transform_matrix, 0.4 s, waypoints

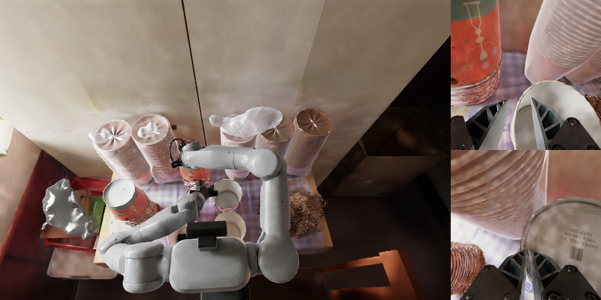R 487 145 256, 36 35 -87, 49 -86 -15, 1. L 386 9 169, 68 -34 -65, -19 -94 30, 26. Camera -92 -45 1283, 53 -2 -85, -6 -100 -1
right matrix: 0.795 0.489 0.358 0.487 0.371 -0.860 0.351 0.145 0.479 -0.146 -0.865 0.256; gripper: 0.001
left matrix: 0.713 -0.186 0.676 0.386 0.078 -0.937 -0.341 0.009 0.697 0.296 -0.654 0.169; gripper: 0.026

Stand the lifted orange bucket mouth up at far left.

right matrix: 0.804 0.485 0.344 0.467 0.331 -0.846 0.419 0.124 0.494 -0.223 -0.840 0.400; gripper: 0.000
left matrix: 0.631 -0.110 0.768 0.371 0.439 -0.766 -0.470 0.033 0.640 0.633 -0.435 0.196; gripper: 0.034
